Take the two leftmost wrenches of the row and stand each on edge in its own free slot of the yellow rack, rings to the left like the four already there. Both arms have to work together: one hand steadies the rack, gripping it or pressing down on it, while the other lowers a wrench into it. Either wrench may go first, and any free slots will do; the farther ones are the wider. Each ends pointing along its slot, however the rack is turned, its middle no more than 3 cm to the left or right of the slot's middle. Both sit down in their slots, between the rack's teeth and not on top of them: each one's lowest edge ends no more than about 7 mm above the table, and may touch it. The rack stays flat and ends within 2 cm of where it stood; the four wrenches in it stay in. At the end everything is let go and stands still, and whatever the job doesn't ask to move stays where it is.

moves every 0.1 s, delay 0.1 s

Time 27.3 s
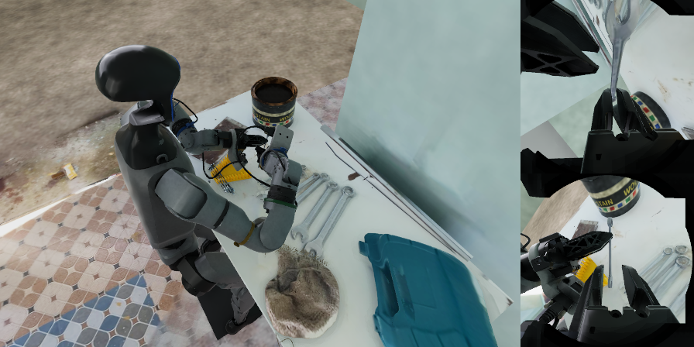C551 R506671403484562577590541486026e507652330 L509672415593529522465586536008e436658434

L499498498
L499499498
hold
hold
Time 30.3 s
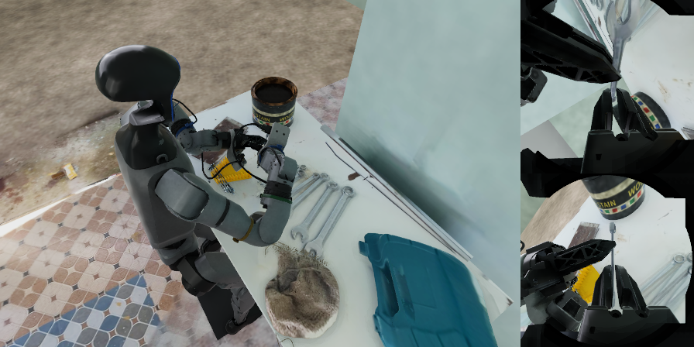C551 R504674409485561578591540486006e505656335 L508672414594528521466587536008e435658434

L500500501500500500514
L500501501500500500509
hold
hold
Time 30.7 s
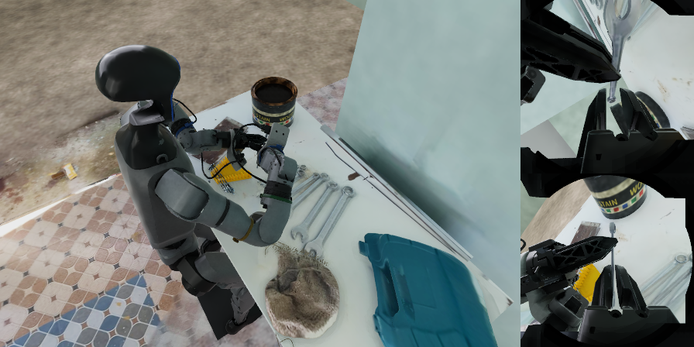C551 R504674409484561578590541487006e505656335 L508672415594528521466587536018e435658434

hold
hold
hold
L494500497500503502500
L489499496499505503500
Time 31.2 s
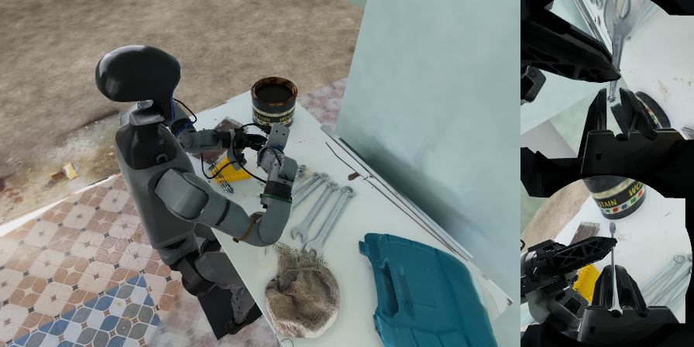C551 R504674409484561578590540487006e505656335 L508672415594528521466587536018e434657434

L484498494498507503500
L483499493498508503500
L483500492498509504500
R496502500498494497496 L484504492497513505500
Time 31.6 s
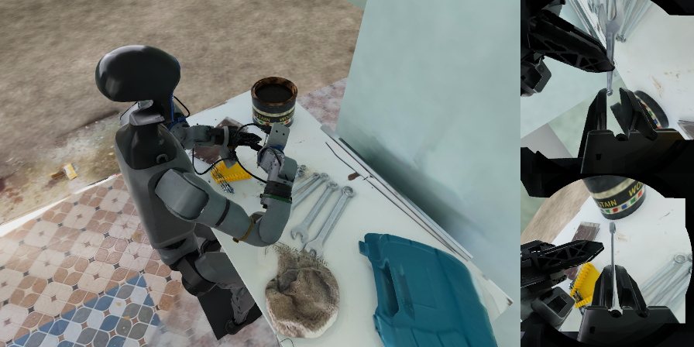C551 R504674409484561578590540487006e506655335 L503671415594531515466586538018e429653437

R493503500496489493496 L484509492496516507500
R494505500496490493496 L488510493496513507500
R494506499496489493496 L489508492495514506500
R493506499496487491496 L488507493496516506500
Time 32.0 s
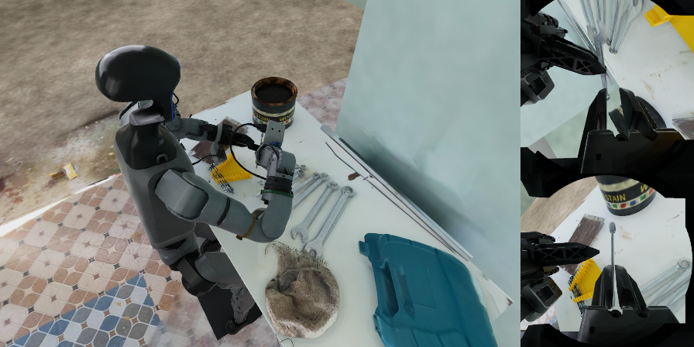C551 R501675409479564574594535496006e507653337 L498673413593537499466584542018e422644439

R495505499496489492496 L489508496497513506500
R494506499496489492496 L489509494496514507500
R493505499496488491496 L488510496496515507500
R495504500497489491496 L488509499497512507500
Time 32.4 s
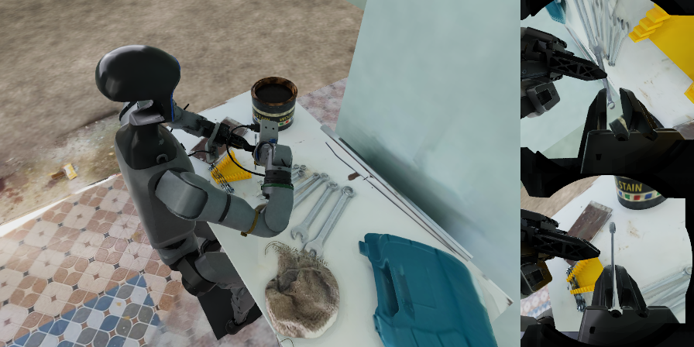C551 R499676409474569568596527508006e509650339 L494675412589543482469584545018e419636440

R494505499497489492496 L488510497496513507492
R494505500496488491496 L486510498496515508492
R495503501497489492496 L488509500497512507500
R495504501497489492496 L487509500497512507500
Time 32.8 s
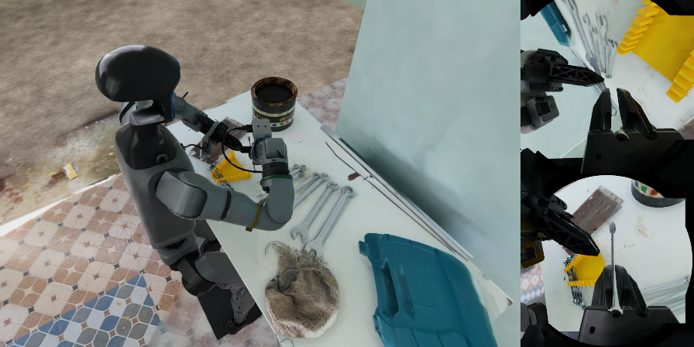C551 R496678408472574561596519522006e511647341 L490678411581548466471583548010e417631439

R493505501497488492496 L486508500497513507500
R495504501498490492496 L487507502498511506500
R493504502498491493496 L485507501499509506500
R491504504499492494496 L484506500499509505500
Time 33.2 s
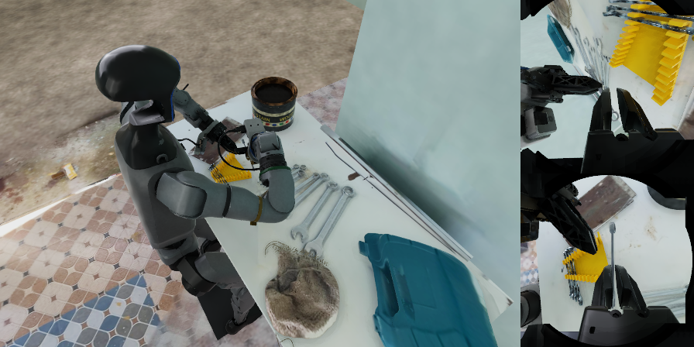C551 R493679408470579554593513534006e512643344 L485680410571552452473582549010e417630439

R491504505499492493496 L483505500499509504500
R492504504499493494496 L484506501499508504500
R494502504499494495496 L486505501499506504500
R495502504499495495496 L487505501500505504490
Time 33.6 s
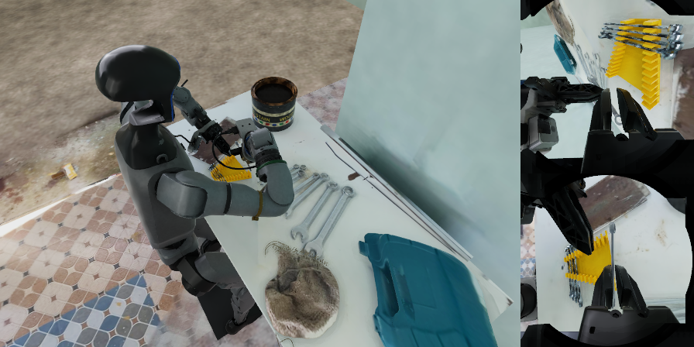C551 R489681409470582549590508542006e511642347 L480682409563554444475582551010e417629439

R495502504499495495496 L488505501500504504490
R496502504499496496496 L488504502500504503500
R497502504500496496496 L489504502499503503500
R498502504500497496496 L490504502500503503500
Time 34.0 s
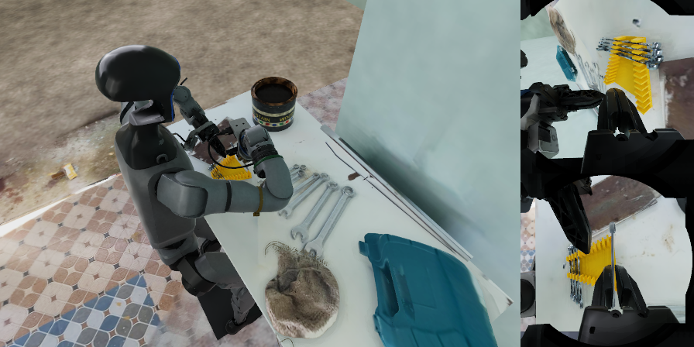C551 R487682409470584546587505548006e511642350 L476683408557555439477582552000e416629439

R498501505500497496496 L491504502500502503500
R498500505500497497496 L492503502500502503500
R499501504500498497496 L492503503500502503500
R499501504500498497496 L493503503
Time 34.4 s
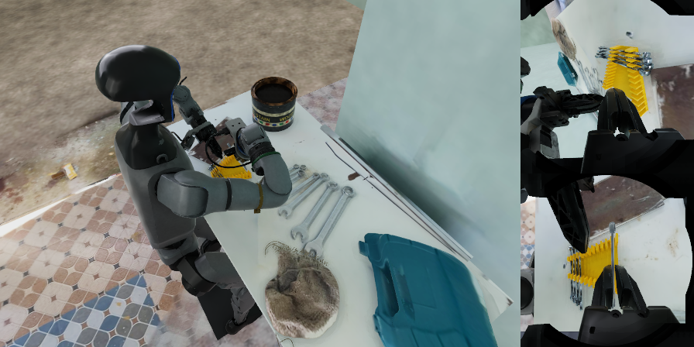C551 R485683410470585543585504552006e510641352 L474683408553556436477582553000e416628439

R499500504501498497496 L493503502500501502500
R501499504 L494503502
R500500504 L495504502499501502500
R499500504501499498496 L495505502
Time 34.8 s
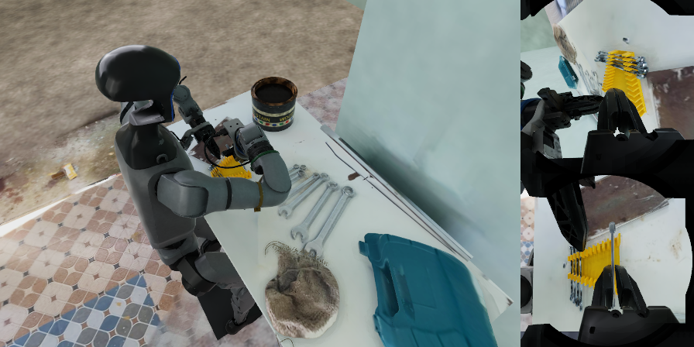C551 R484684410470586542584503554006e510641353 L472683407551556435478582554000e416628439

R499501504 L495506502
R500502504500499497496 L496506501500500502500
R500502504 L496506501
R501502504501499497496 L496506501
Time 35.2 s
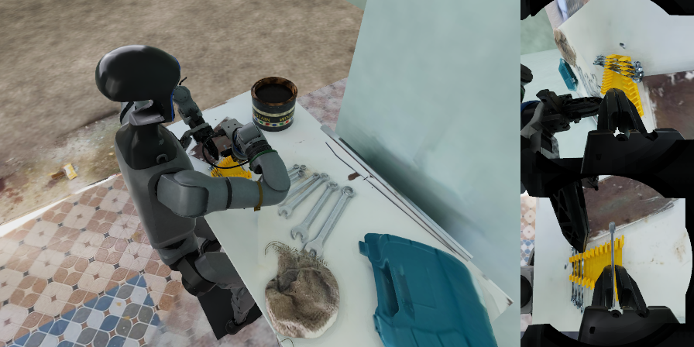C551 R483684410470586541583502555005e510642354 L471685407549557434478582554000e416629439

R501502503 L496506500500500502500
R500502504 L497506500
R500500504 L497505501
R500499504 L498504502
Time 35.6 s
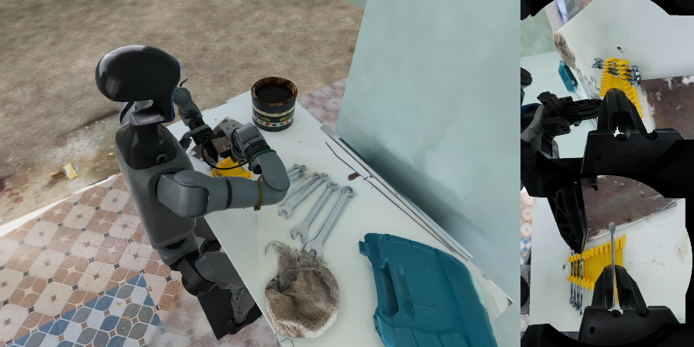C551 R482686410471587541583501556005e509642354 L470686407547557433479581554000e417629439

R502499503 L498502502
R502499503 L498502502
R502499503 L498502502
R502499503 L498502502
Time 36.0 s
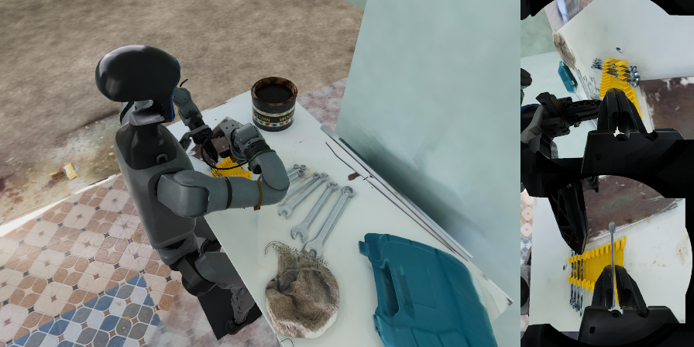C551 R482686411471587541583501556005e509642354 L470686407547557433479581554000e417630439

R502499502 L499502502
R502499502 L500501502
hold
hold
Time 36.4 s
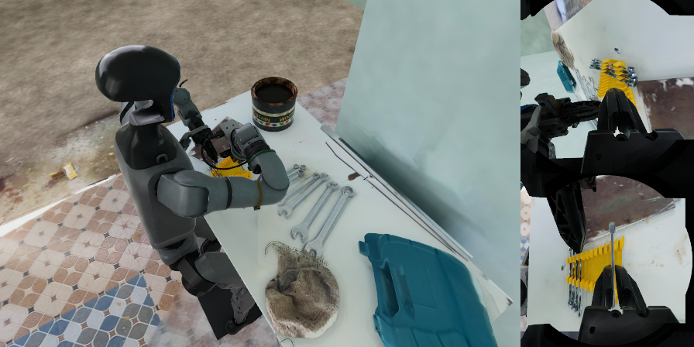C551 R483686411472587541583500556005e509642355 L469687407547558433478581554000e417629439

hold
hold
R499500500498499503496 L502500500
R499501499496500505496 L503501500
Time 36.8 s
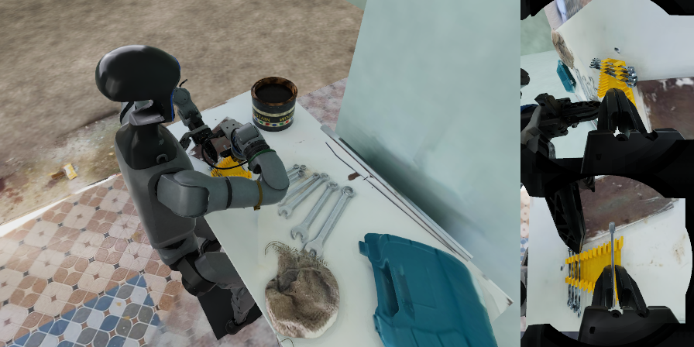C551 R483685411472587541583500556005e509642355 L469687407547558433477581554000e417630439

R500502499495501506496 L504502500
R500503498494501507496 L505501500
R499502499495500506496 L505501500
R499502499495500507496 L505501500
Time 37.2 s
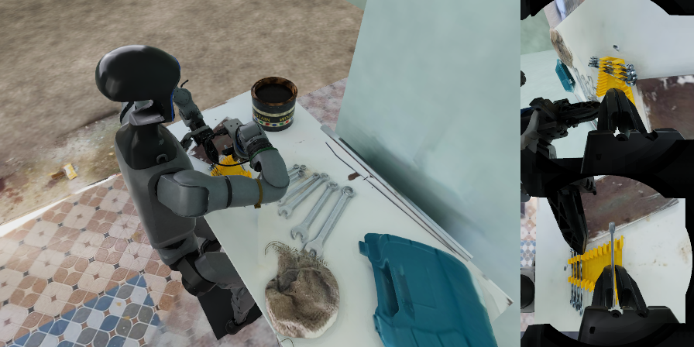C551 R483686411466586537583509555005e509641355 L470688407548558434477581554000e417630440

R499503498493501509496 L505502500
R500503498493501510496 L505502500
R500502498495501507496 L503501500
R500502498497500503496 L502502500
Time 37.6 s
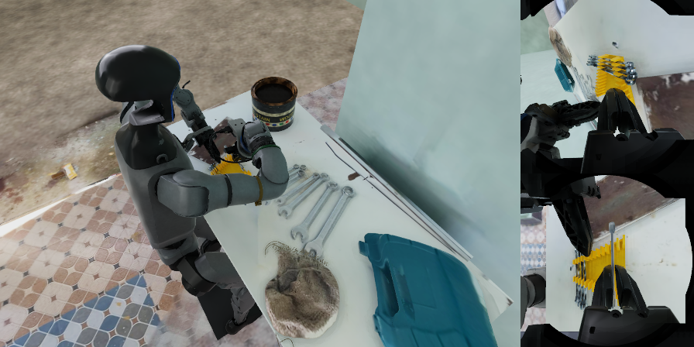C551 R483686411457585532582522552005e509640357 L472688408548558434477581554000e418631440

R499503499 L501503500
R499503499 L501504499
L501505499
L500506499
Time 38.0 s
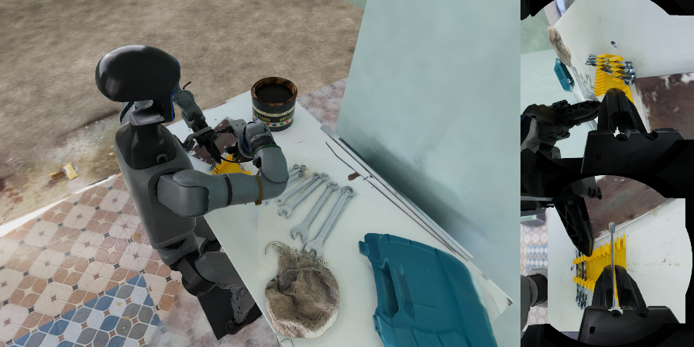C551 R483687411456584531582524552005e509640357 L472689408548558434476581553000e419632440

L500506500
L499505500
L499507500
L498508500
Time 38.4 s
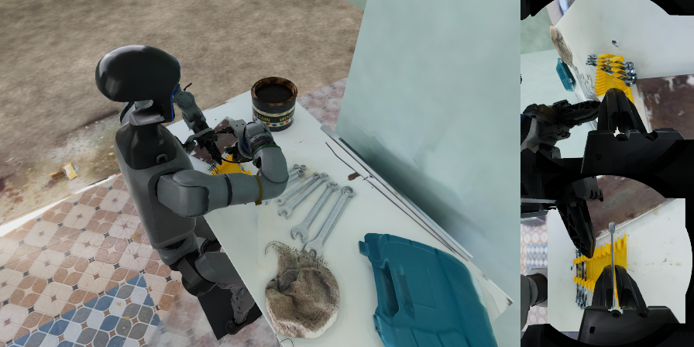C551 R482687411456585530582524552005e509640357 L473690407549556433478583552000e419633440

L500500500500500500500
L500500500
hold
hold
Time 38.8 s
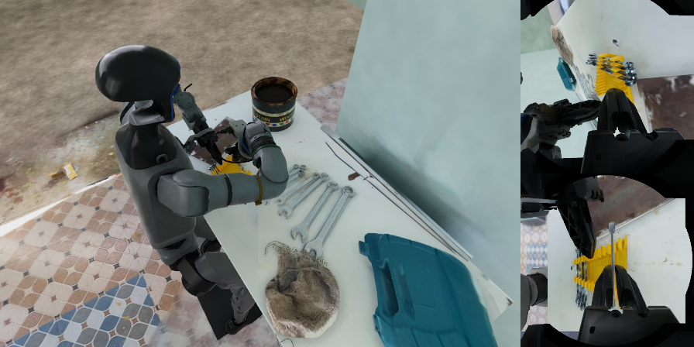C551 R482687411456585530582524552005e509640357 L473690407549555432478583551000e419633440

L500502501
L499503501
L499503501
L499503501
L499503501
L499503500
L499502500
L499502500
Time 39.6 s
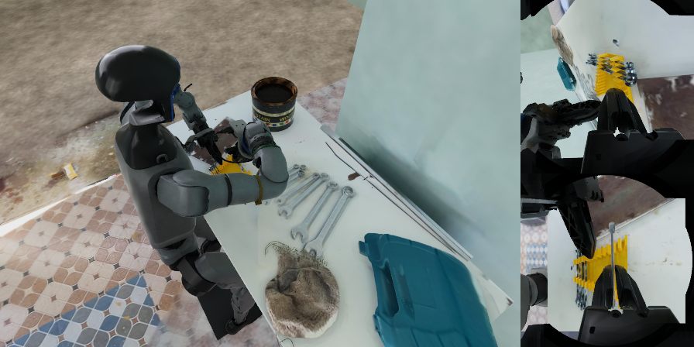C551 R482687411456585530582524552005e509640357 L473690407549555432478583551000e419633440

L499502500
L499502500
R501501499500502500496 L499502500
R503501498500504500496 L499502500
R502502498500504500496 L499502500
L499502500
R498501500 L499502500
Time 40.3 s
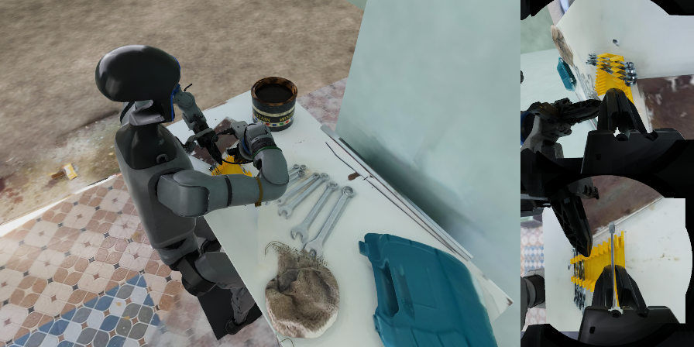C551 R484688410458585532584523549005e509640356 L473690407549555432478583551000e419633440

R497501500 L499502500
R497501500 L499502500
R497501500 L499502500
R497501500 L499502500
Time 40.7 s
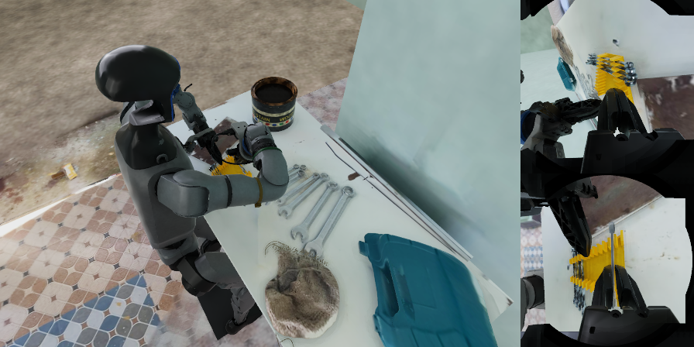C551 R484688410459585532584523549005e509641356 L473690407549555432478583551000e419633440

R497502500 L499502500
R498502500 L499502500
R499502500 L499502500
R499502499 L499502500
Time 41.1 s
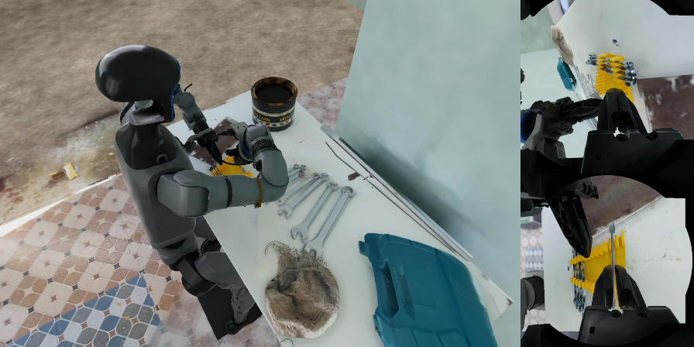C551 R483689410458585532584523549005e509641356 L473690407549555432478583551000e419633440

R499502499 L499502500
R499504499 L499502500
R499505499 L499502500
R499505499 L499502500
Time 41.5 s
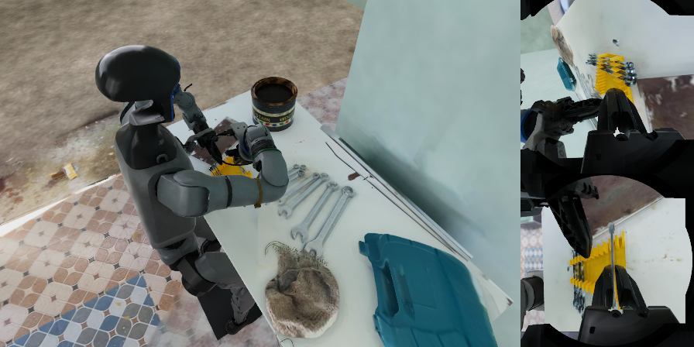C551 R483689410458585532584523549005e509641356 L473690407549555432478583551000e419633440

R500504499 L499502500
R500504499 L499502500
R500504499 L499502500
R500505499 L499502500
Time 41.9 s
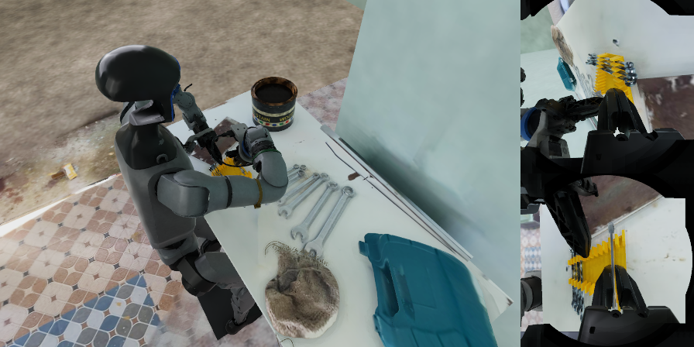C551 R483690410458585532584523549005e509642356 L473690407549555432478583551000e419633440

R499505500 L499502500
R499506500 L499502500
R500506499 L499502500
R500506499 L499502500
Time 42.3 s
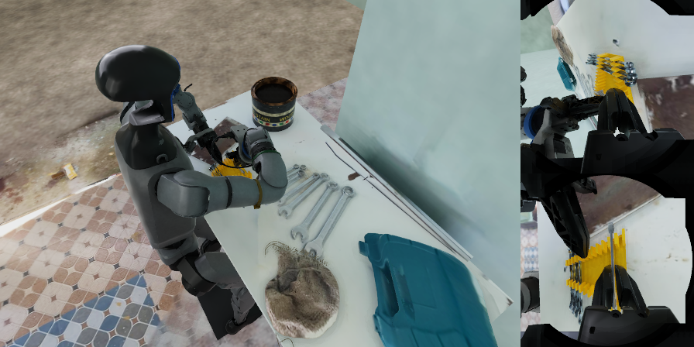C551 R483692410458585532584523549005e508643356 L473690407549555432478583551000e420633440

R500506499 L499502500
R500506499 L499502500
R500505500 L499502500
R499505500 L499502500
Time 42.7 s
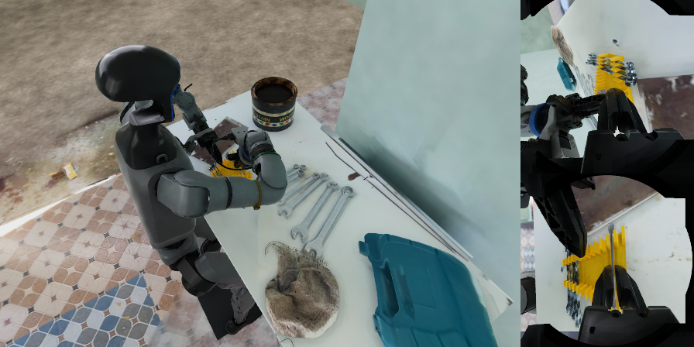C551 R483693410458585532584523549005e508644356 L473690407549555432478583551000e420633440

R500507499 L499502500
R500508498 L499502500
R500500500500500500496 L499502500
R500500500 L499502500
